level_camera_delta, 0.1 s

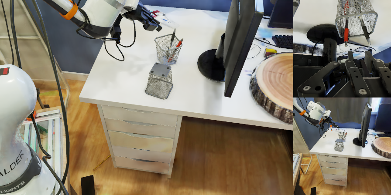R 42 536 809, 70 67 25, -27 -8 96, 25. Camera 745, 0 77 64, 100 0 0

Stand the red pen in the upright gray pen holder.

R500499497500501500501
